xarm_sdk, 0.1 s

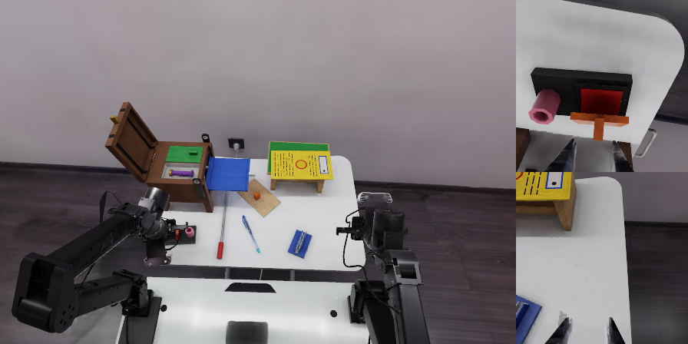R 200 -306 229, 74 -1 -68, -1 -100 0, 22. L 199 269 105, 24 2 -97, -15 99 -2, 23. Camera -185 -49 1007, 57 4 -82, 3 -100 -2
right.set_servo_cartesian([200.2, -305.8, 228.9, 179.6, -47.5, -0.2])
right.set_gripper_position(212)
left.set_servo_cartesian([198.9, 268.9, 104.9, -178.8, 13.8, -171.0])
left.set_gripper_position(227)

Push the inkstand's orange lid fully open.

right.set_servo_cartesian([200.1, -305.8, 228.9, 179.7, -47.4, -0.2])
right.set_gripper_position(219)
left.set_servo_cartesian([197.7, 270.4, 97.9, -179.8, 14.4, -174.3])
left.set_gripper_position(232)
